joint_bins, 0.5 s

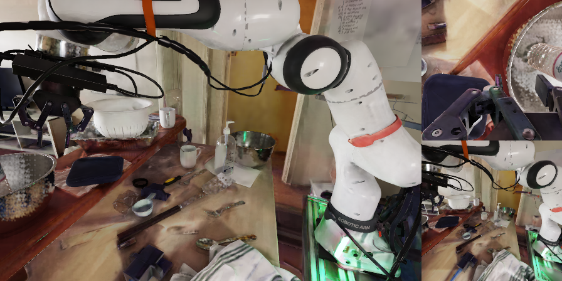R joints 31 36 -9 -59 13 108 57, 696 375 330, 15 23 -96, 55 79 27, 45. Camera 208 626 522, 35 -86 -38, -92 -40 4

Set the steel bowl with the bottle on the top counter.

128 128 129 128 128 128 128 131
